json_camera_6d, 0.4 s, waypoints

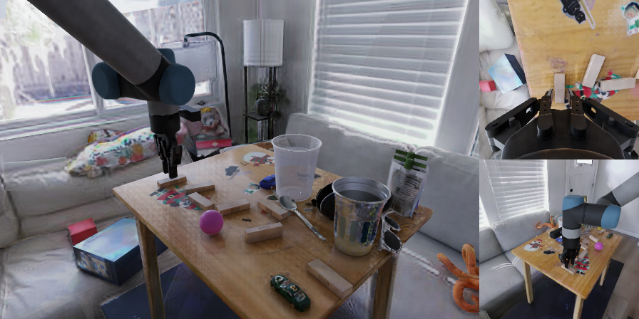R -186 25 830, 0 92 38, 57 31 -76, 32. Camera 388, -2 -92 -39
{"arm": {"position": [-0.186, 0.025, 0.830], "rotation": [0.822, -0.220, 0.525, 0.570, 0.310, -0.761], "gripper": 0.032}}

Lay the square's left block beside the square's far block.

{"arm": {"position": [-0.185, 0.010, 0.826], "rotation": [0.817, -0.237, 0.525, 0.576, 0.308, -0.757], "gripper": 0.045}}
